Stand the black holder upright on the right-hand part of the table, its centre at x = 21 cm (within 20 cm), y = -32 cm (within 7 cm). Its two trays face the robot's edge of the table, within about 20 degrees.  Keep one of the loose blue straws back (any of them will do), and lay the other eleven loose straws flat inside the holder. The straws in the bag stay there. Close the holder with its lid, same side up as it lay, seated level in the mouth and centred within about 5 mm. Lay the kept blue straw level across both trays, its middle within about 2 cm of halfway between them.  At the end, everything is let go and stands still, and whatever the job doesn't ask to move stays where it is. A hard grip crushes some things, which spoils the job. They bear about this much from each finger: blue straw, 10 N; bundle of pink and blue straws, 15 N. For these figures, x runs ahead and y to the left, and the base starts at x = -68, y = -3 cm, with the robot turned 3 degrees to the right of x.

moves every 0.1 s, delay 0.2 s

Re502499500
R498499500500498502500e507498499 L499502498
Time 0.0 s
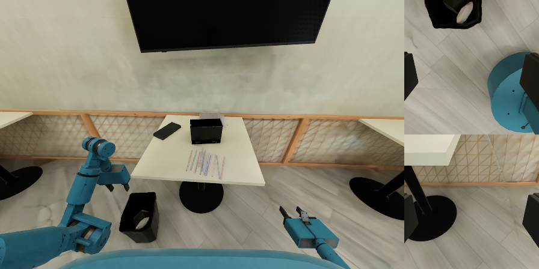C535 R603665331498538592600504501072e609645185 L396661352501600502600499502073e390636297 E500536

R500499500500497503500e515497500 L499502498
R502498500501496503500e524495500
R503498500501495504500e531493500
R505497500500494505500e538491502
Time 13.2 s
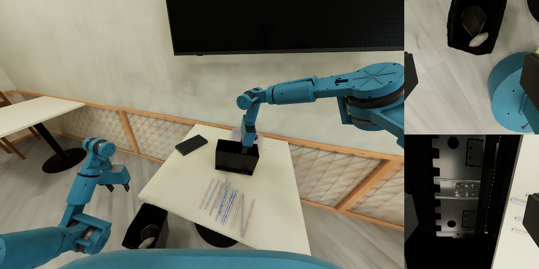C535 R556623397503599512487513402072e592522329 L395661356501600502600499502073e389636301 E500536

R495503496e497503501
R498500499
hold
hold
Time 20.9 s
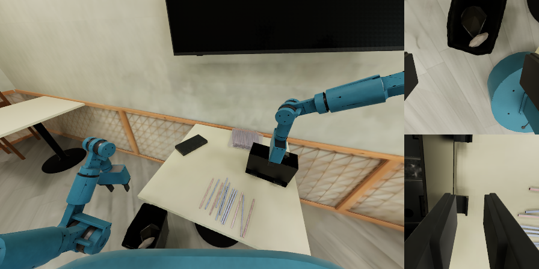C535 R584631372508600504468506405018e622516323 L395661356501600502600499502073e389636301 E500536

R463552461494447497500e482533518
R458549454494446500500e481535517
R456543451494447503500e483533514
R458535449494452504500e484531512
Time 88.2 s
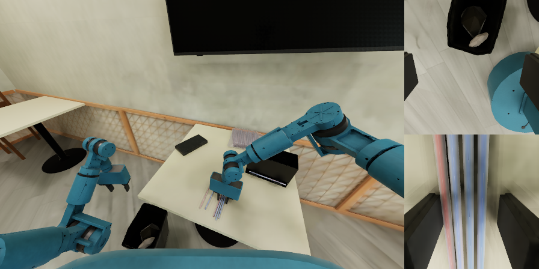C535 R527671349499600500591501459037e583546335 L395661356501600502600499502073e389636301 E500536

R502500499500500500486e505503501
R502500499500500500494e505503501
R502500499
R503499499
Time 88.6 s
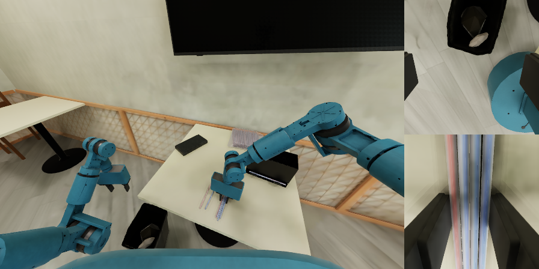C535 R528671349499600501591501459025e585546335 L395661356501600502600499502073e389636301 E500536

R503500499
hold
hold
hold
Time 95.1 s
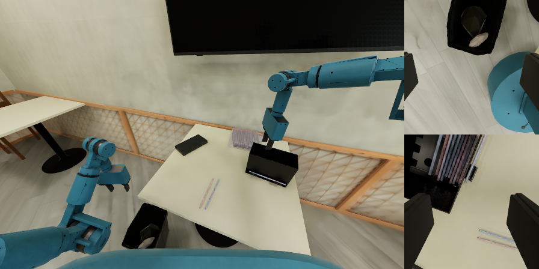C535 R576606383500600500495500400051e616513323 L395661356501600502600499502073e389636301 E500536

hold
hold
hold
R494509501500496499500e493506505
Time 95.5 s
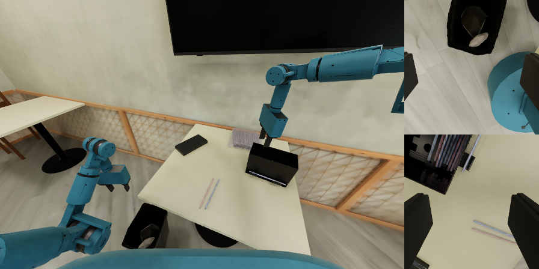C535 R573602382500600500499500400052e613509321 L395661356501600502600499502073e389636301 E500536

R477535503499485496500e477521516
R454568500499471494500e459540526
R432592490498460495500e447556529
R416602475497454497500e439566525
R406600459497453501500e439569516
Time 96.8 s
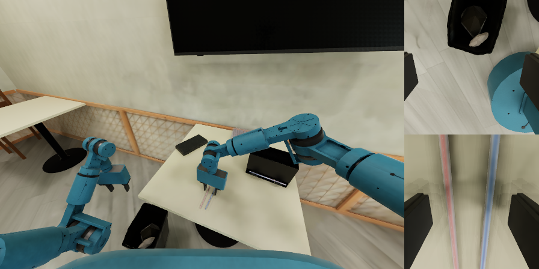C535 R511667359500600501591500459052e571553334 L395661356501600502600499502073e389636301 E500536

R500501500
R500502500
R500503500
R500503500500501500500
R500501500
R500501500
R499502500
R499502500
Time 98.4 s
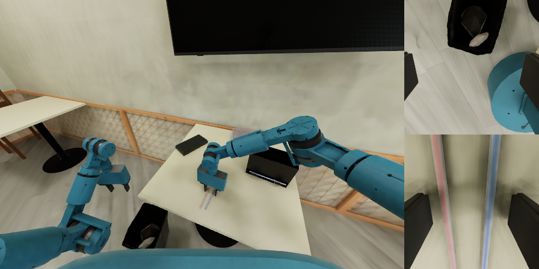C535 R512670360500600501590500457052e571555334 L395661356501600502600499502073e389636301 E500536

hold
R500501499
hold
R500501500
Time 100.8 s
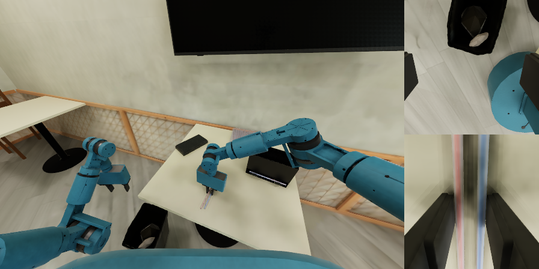C535 R511671359500600501591500458021e571557334 L395661356501600502600499502073e389636301 E500536

hold
hold
R500499500500500500493
R500499500500500500493
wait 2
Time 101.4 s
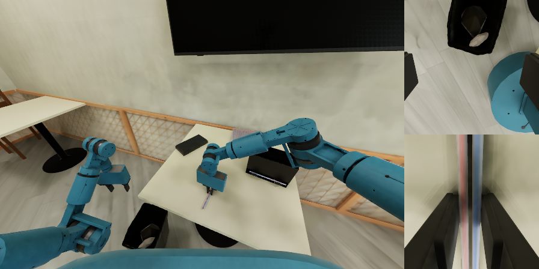C535 R511671359500600501591500458015e571557334 L395661356501600502600499502073e389636301 E500536

hold
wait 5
R500500500500500500507
R500500500500500500507
hold
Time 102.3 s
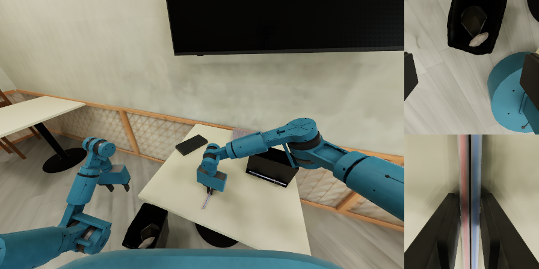C535 R511671359500600501591500458015e571557334 L395661356501600502600499502073e389636301 E500536

hold
hold
hold
R500500500500500500491
R500500500500500500491
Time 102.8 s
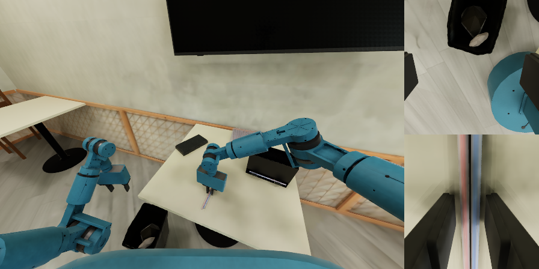C535 R511671359500600501591500458019e571557334 L395661356501600502600499502073e389636301 E500536

hold
hold
hold
hold
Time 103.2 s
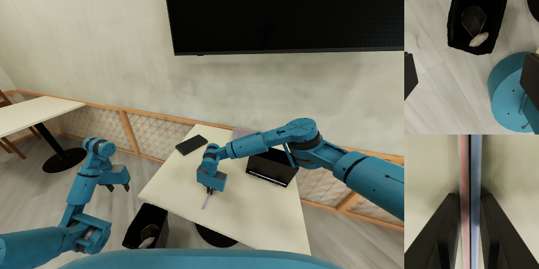C535 R511671359500600501591500458013e571556334 L395661356501600502600499502073e389636301 E500536

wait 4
R500487500
R500473500
R508459504500508500500
R517450507500517500500
R520447510501518500500
R520447510501518500500
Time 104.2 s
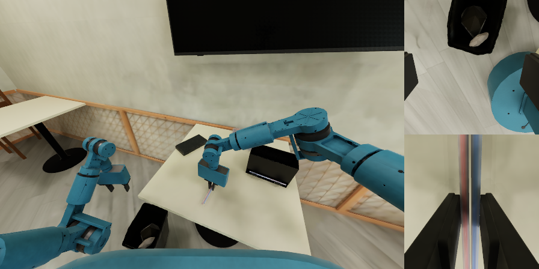C535 R514658360500600500586500450013e575547334 L395661356501600502600499502073e389636301 E500536

R520447509501518500500
R520446509501518500500e514455486
R520446509500518501500e511455483
R521447510501518500500
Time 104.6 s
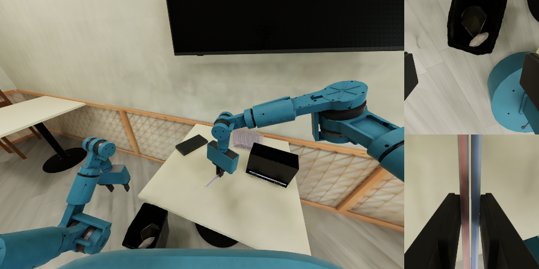C535 R522635363500600500569500427013e583530331 L395661356501600502600499502073e389636301 E500536

R511470506501510500500
R502493502
hold
hold
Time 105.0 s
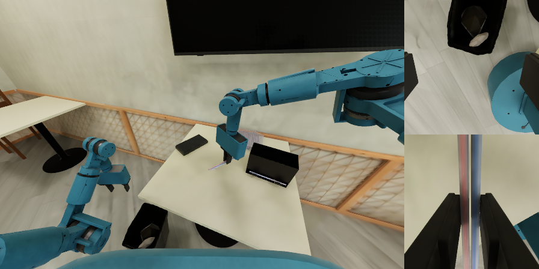C535 R529618366500600501553501415013e588516326 L395661356501600502600499502073e389636301 E500536

hold
R518502512500509500500e508500501
R566508537499531499500e529502503
R619513557498553499500e551504503
R649514558500563500500e562506500
R644510543501557500500e559506497
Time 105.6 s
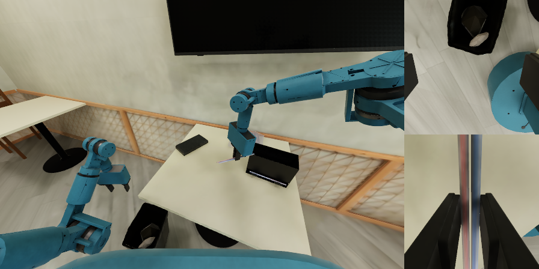C535 R549621376500600499522499402013e596517326 L395661356501600502600499502073e389636301 E500536

R597505522501537500500e538505496
R538502508501514499500e515502498
R507500501
hold
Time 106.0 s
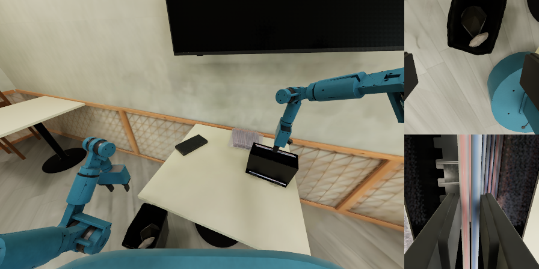C535 R597624392500600500455500410013e616519326 L395661356501600502600499502073e389636301 E500536

hold
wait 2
R500526501e500514507
R499573500e498539517
R499581494e497544518
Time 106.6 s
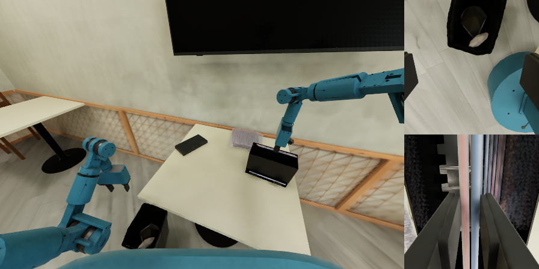C535 R598624392500600500454500411013e616519326 L395661356501600502600499502073e389636301 E500536

R500541493e498522508
R501508498
hold
hold
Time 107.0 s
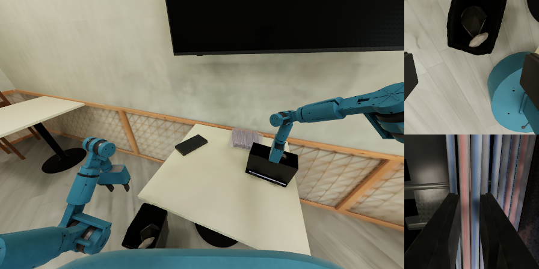C535 R598650391500600500454500411012e616532331 L395661356501600502600499502073e389636301 E500536

hold
R500500500500500500512
R499500500500500500512
R499500500500500500505
hold
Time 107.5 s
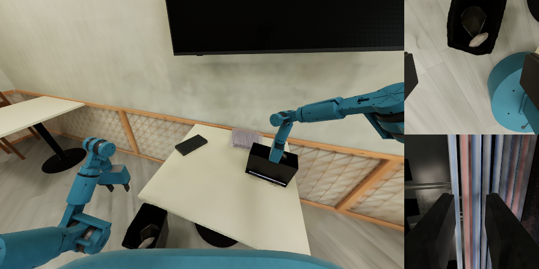C535 R598649391500600500454500411022e616532331 L395661356501600502600499502073e389636301 E500536

hold
hold
R499480501 L500485514505500500460
R497460502 L500470529510500500460
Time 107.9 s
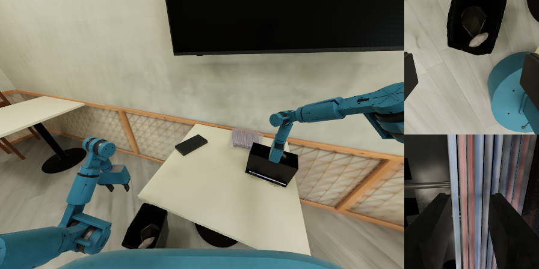C535 R598649391500600500454500411024e615531331 L395661356501600502600499502073e389636302 E500536

R495454504 L500465533511500500460
R494455505 L500465532511500500460
R485459510500500500488 L500469529510500500472
R476463514501500501488 L500472526508500500487
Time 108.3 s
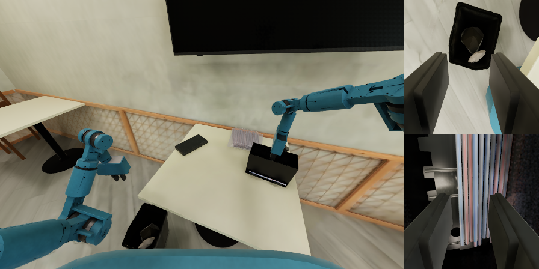C535 R597634392501600499453500412024e614525329 L395649367501599514600498502021e389631307 E500536

R473466515501499501483 L500473525508500500500
R473466516500499500486 L500473525509500500500
R484481509 L500485513505500500500
R494496502 L499497502
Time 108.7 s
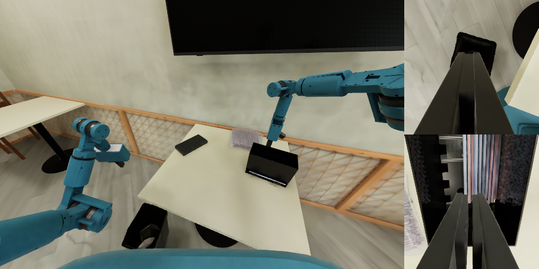C535 R589619397500600500454500411002e608521328 L395638378501596526600498502000e388625313 E500536

R500500500
hold
hold
B505501496
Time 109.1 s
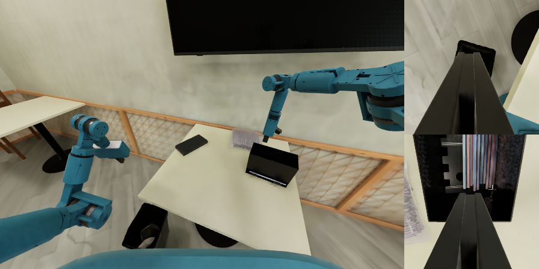C535 R584614399500600500454500411000e603521329 L395634381501595531600498502000e388623314 E500536

B510502492
B515502489
B518503488
B519503487
B519504487
B519504486
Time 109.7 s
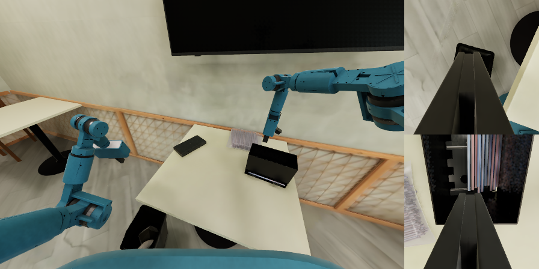C536 R585612390500600500453500412000e604519320 L397632375502595531600498501000e389620309 E500536

B519504486
B519504486
B519504486
B519504486
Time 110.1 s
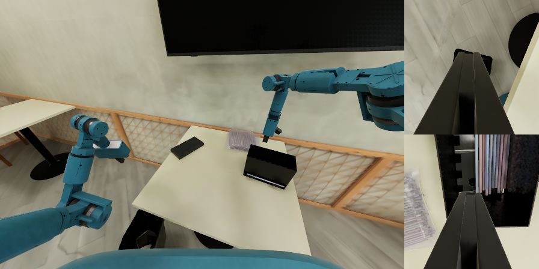C535 R585613395500600500454500411000e604520325 L397633379502595531600498501000e389621313 E500536

B519504486
B518504487
B518504486
B518504486
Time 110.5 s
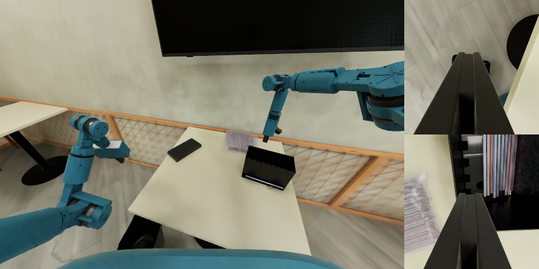C535 R582614395500600500453500412000e599521324 L393634381502595531600498500000e384623314 E500536

B519504486
B519504486
B519504486
B519504486
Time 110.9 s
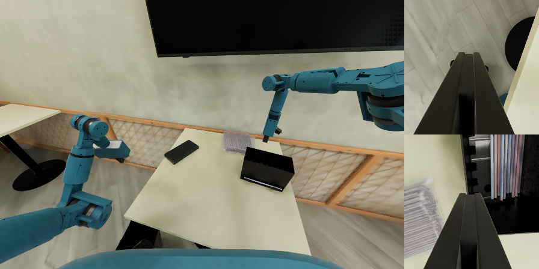C535 R583609396500600500453500412000e601516326 L394629382502595531600498500000e386617315 E500536

B519504486
B519503487
B519503487
B519504486
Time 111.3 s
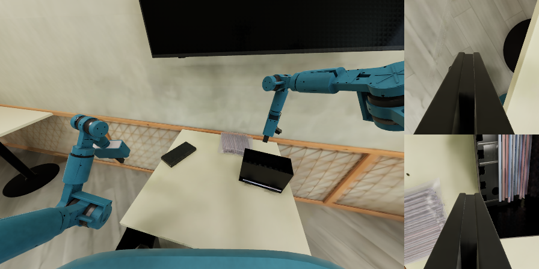C536 R588612395500600500453500412000e606519324 L400632379502595531600498501000e391621313 E500536

B518504486
B518504486
B518504486
B519504486
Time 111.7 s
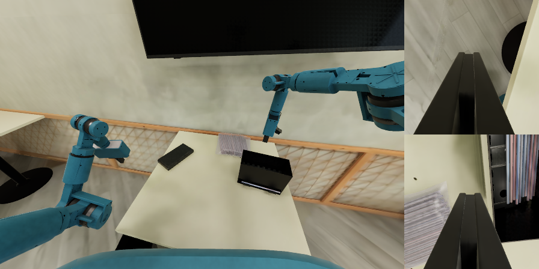C535 R584614395500600500453500412000e602521324 L396634380502595531600498501000e387623313 E500536

B519504486
B519504487
B519504487
B519504486
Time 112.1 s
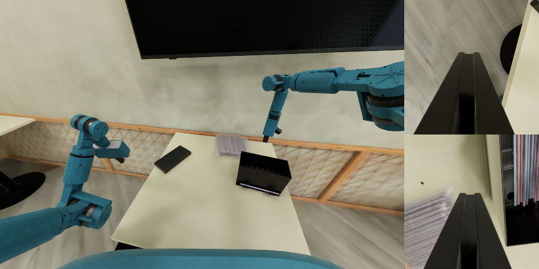C535 R583615394500600500454500411000e601522324 L394635379502595531600498501000e386623312 E500536

B519504486
B519504486
B518504486
B513503490
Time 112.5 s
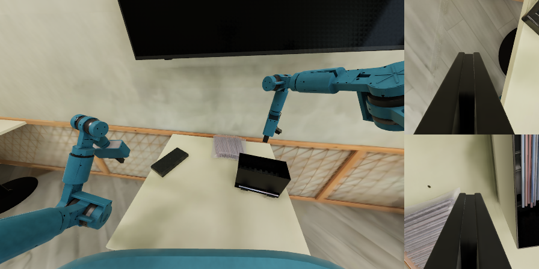C536 R585617399500600500454500411000e604524329 L397637381501595531600498502000e389625314 E500536

B509502494
hold
hold
hold
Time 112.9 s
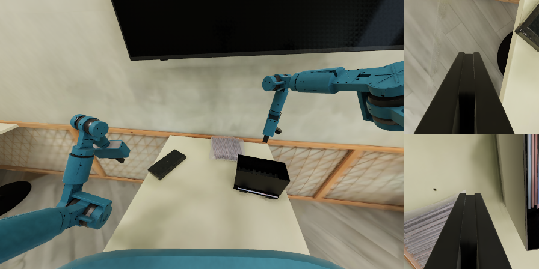C536 R585614394500600500454500411000e604521324 L397634377501595531600498502000e389622310 E500536

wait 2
L502500503e501498501
L507502509500498498500e502497503
L513504517501494496500e503496504
L519505524501492495500e505494506
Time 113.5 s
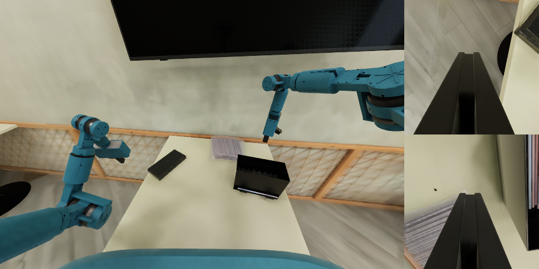C536 R585615395500600500454500411000e604522325 L397635379502595531600497503000e389623311 E500536

L524507530501490493500e506492507
L528509534502488491500e507492508
L532512536501486490500e509491508
L535514538501484489500e510489510
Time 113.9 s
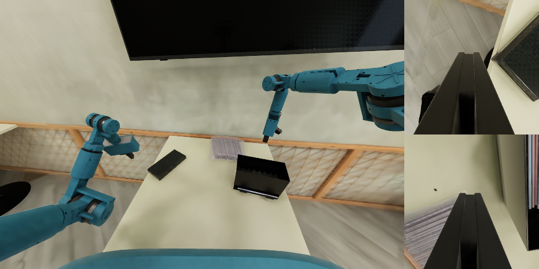C536 R585615395500600500454500411000e604522325 L406638391506594534598487517000e391620314 E500536

L536514539501483488500e510488510
L535516538500482487500e510486510
L535517536500482487500e510486510
L533517534499481487500e511486510
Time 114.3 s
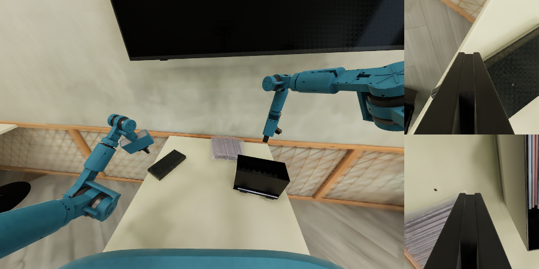C536 R585615395500600500454500411000e604522325 L421645408514591538586469541000e395616318 E500536

L529517532499480486500e511485510
L525517529499481487500e510486508
L522516526499482488500e510486508
L518514523499483489500e509487507
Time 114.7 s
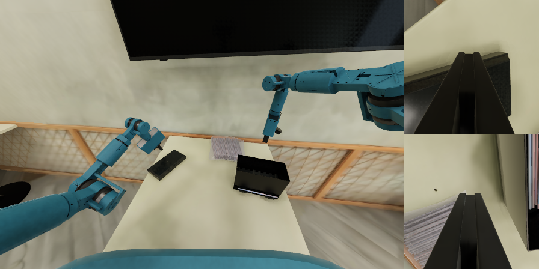C536 R585615395500600500454500411000e604522325 L433651422521588543564455562000e399611321 E500536

L513513519499485490500e509488506
L510510516499486492500e507490505
L507508513499489493500e506491505
L504504510500493495500e504494503
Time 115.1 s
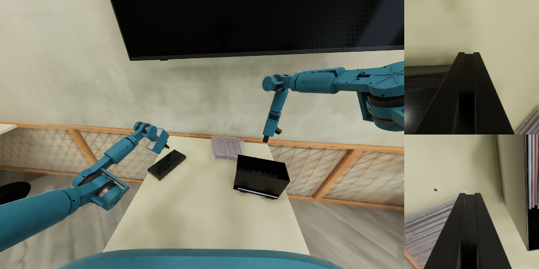C536 R585615395500600500454500411000e604522325 L442659433524584548533446577000e403605325 E500536

L502503505500495497500e502497501
Le501499500
hold
hold
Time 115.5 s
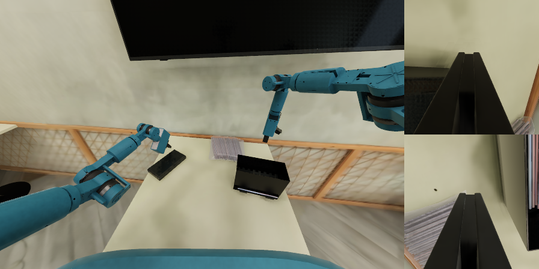C536 R585615395500600500454500411000e604522325 L443660436525583550522445580000e405603326 E500536

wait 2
R494501499501499500500 L500503500
R488501498501498501500 L501507500
R487501498501497501500 L501508500
R486501498501497501500 L501508499
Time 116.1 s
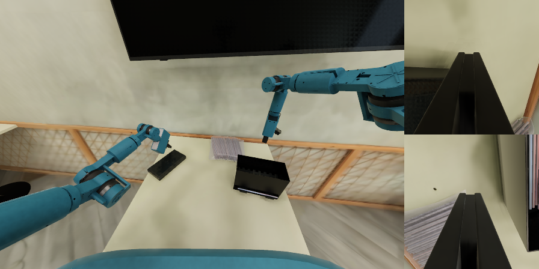C536 R584616395500600501455500411000e604522325 L444661437525583551521444580000e405603326 E500536

R490500498 L501506499
R491501498501498500500 L501506500
R488502498 L501508500
R487501498501498501500 L502508499
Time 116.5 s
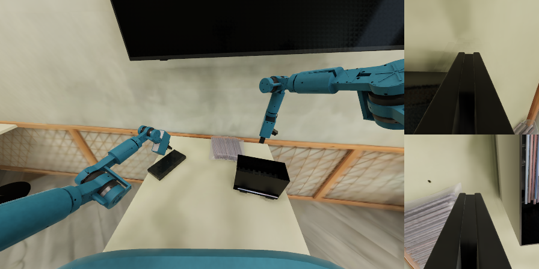C536 R580616394499600501458501409000e603521325 L444664436525583551521444580000e406603325 E500536

R486501498501497501500 L501509499
R490500498 L501507500
R490501498501498501500 L505502497
R488501498501497501500 L509499495
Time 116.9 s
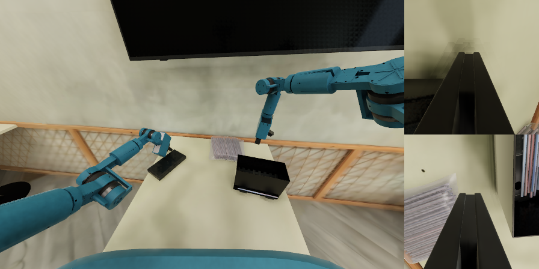C536 R574617394498600503461502408000e601520324 L445668436525583551521444580000e407604325 E500536

R487501497501497501500 L511500494500499499500e498504499
R486502498501497501500 L510500494e497503499
R491501498 L506501496
R490501498501498500500 L507501496499499500500
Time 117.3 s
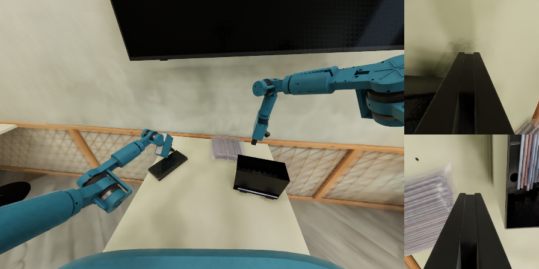C536 R569617393496600505465503406000e600519324 L449668434525582551520444581000e407606324 E500536

R487501498502498501500 L509500495
R486501497501498501500 L511499494500499499500
R487501497501497501500 L511500494
R491501499 L507501496499499499500
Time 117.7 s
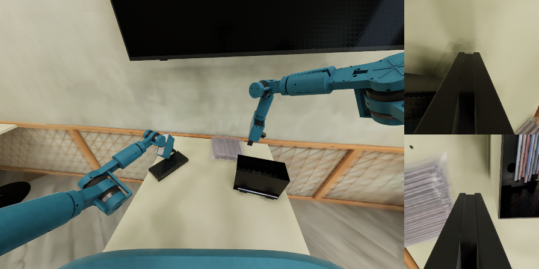C536 R563618392495600506468504405000e598518323 L452668433525583551518445581000e407607324 E500536

R491501499500498500500 L507500495
R487501498501497500500 L509499494500499500500
R486501497501497501500 L510500493500498499500
R487501497501497501500 L510500493e497503499
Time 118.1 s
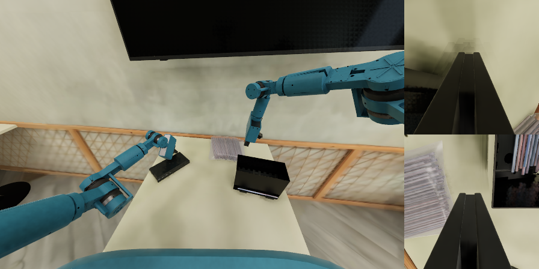C536 R558618391494600507471505404000e596518323 L455667430525583550516445582000e408609322 E500536

R490501498 L507501495e495500501
R490501498501498501500 L505500495500499500500
R488501498 L508500493
R487501497501498500500 L509500492499499499500
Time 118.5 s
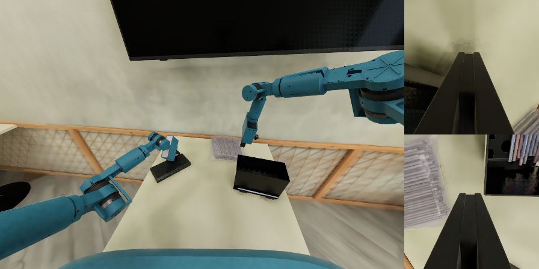C536 R553619390492599508475506403000e595518323 L459667428525583551514445582000e408611322 E500536

R486501498501497501500 L509500492
R490501498 L507500495500499499500
R490502498501498500500 L507500494
R488501498501497500500 L508500492499499500500
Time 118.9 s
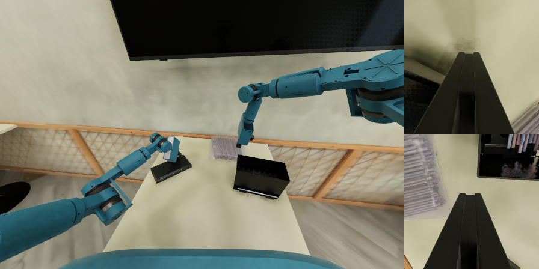C536 R548619389491599509478507403000e592517323 L463667425525583551512445583000e409613320 E500536

R487501498501497501500 L508500491499498499500e496502499
R486502498501497501500 L508500491e494503499
R490501498 L504501494
R490501498501498501500 L505500494500499499500
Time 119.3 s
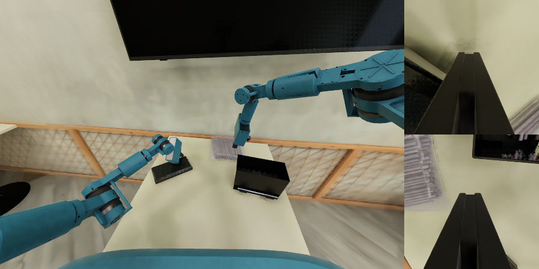C536 R544619389490599511481509402000e591517323 L466667422525583550509446584000e409615319 E500536

R488501497501497501500 L507500492
R487501497501497501500 L508501490499498499500
R486502498 L508500490
R491501498501498500500 L506500494
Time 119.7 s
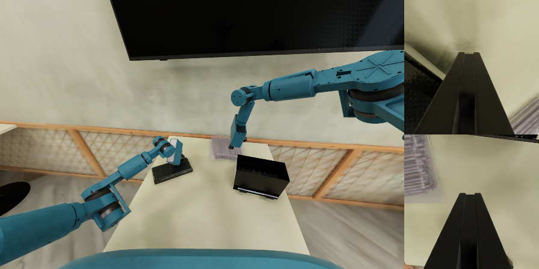C536 R538620387488599511485510402000e588518322 L469667418525582551507446584000e409617318 E500536

R490501498501497500500 L505500493500499500500e496500500
R487501498501498501500 L506499491499498499500e495502499
R486502497501498501500 L505500490
R487502497501497501500 L506500490500499499500
